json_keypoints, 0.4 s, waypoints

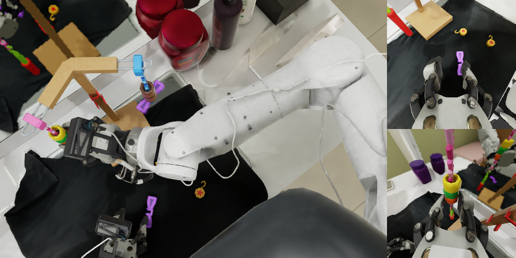R 483 114 241, 70 68 -21, 70 -72 0, 30. L 282 121 63, 53 -64 -56, -77 -64 1, 43. Camera 211 -7 980, 17 -13 -98, -61 -79 0
{"right": {"points": [398.5, 32.8, 266.2, 465.5, 132.4, 241.4, 500.2, 96.5, 241.4]}, "left": {"points": [219.2, 197.8, 129.8, 258.0, 100.8, 62.9, 306.6, 141.3, 62.2]}}

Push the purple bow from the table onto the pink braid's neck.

{"right": {"points": [398.3, 32.9, 266.0, 475.8, 121.7, 241.3, 489.7, 107.3, 241.3]}, "left": {"points": [198.4, 190.9, 132.3, 237.1, 96.0, 62.0, 285.9, 138.2, 61.5]}}
